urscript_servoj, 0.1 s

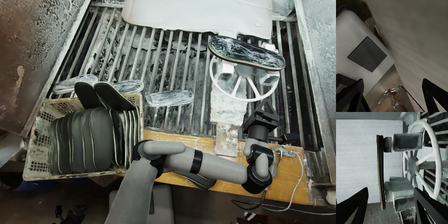R joints -57 -8 118 -104 11 85 -17, 432 -578 358, 89 -43 -13, -12 6 -99, 58. L joints 9 60 -66 -76 119 -6 -23, 146 233 -183, 42 -41 -81, 66 -47 58, 74. Torso joints 685. Base. Camera 220 -254 939, 37 -2 -93, -11 -99 -2
servoj([-0.9960, -0.1478, 2.0653, -1.8213, 0.1933, 1.4845, -0.3019]) # right
rq_move(91) # right
servoj([0.1556, 1.0398, -1.1453, -1.3317, 2.0771, -0.0973, -0.3973]) # left
rq_move(44) # left
set_torso([0.685])
set_base([0.000, 0.000, 0.0000])

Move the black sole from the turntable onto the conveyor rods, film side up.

servoj([-1.0013, -0.1478, 2.0543, -1.8204, 0.1932, 1.4853, -0.3018]) # right
rq_move(90) # right
rq_move(46) # left
set_base([0.000, 0.000, -0.0002])
